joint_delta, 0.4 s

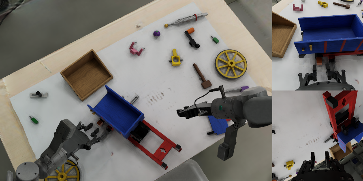R joints 86 83 -125 -132 -56 -7 30, 312 -183 127, 42 36 -83, 4 91 41, 24. L joints -18 34 36 -71 -20 5 -54, 428 90 39, 24 -83 -50, -93 -34 12, 21. Camera 189 64 1038, 27 -16 -95, -51 -86 0

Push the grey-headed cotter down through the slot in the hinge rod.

R479634470509527504399501 L500500500500500500500499
